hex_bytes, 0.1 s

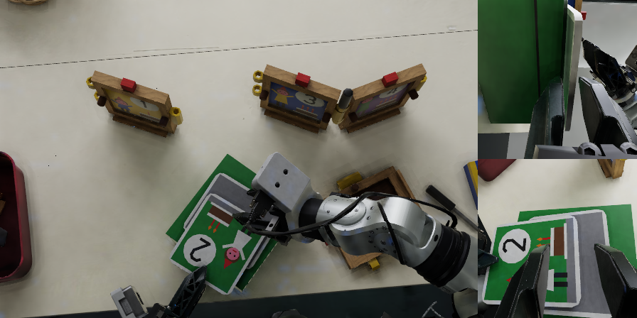R 11 822 175, -74 61 28, 50 22 84, 35. L -51 867 90, 51 -1 86, 0 -100 -1, 15. Camera 946, 0 96 28, 100 0 0

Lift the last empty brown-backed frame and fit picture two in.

81B8047EB800800800911800800800800800800D59
